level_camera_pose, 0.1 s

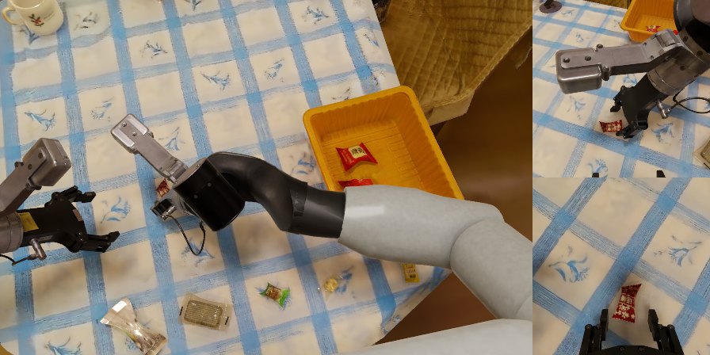R -166 816 304, -37 87 33, 67 1 74, 48. L -255 718 231, 53 77 37, 57 0 -82, 70. Camera 861, 0 92 38, 100 0 0
R459704326463587533567501574048 L436679308553577537557500418070

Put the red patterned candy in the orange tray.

R459704326463587533567500574049 L436680308553577537557501418071
